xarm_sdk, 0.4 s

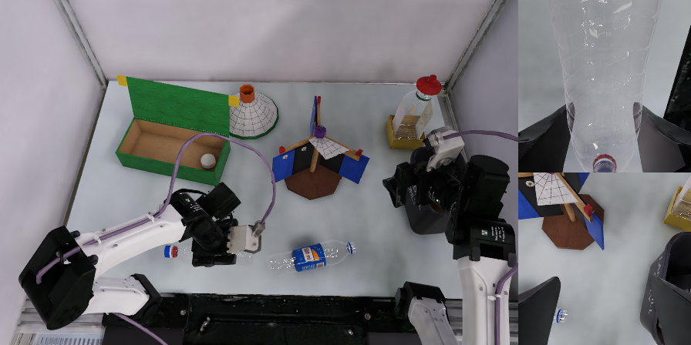R 243 -272 270, 84 33 -42, 37 -93 0, 90. L 138 155 61, 0 -26 -97, -100 1 -1, 53. Camera -180 27 983, 51 2 -86, 2 -100 -1
right.set_servo_cartesian([243.0, -272.0, 269.8, 179.8, -65.2, 21.8])
right.set_gripper_position(839)
left.set_servo_cartesian([138.2, 155.2, 60.8, -179.7, -15.0, -90.5])
left.set_gripper_position(497)

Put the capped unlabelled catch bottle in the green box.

right.set_gripper_position(849)
left.set_servo_cartesian([160.6, 152.8, 92.2, -181.1, -14.0, -76.3])
left.set_gripper_position(115)
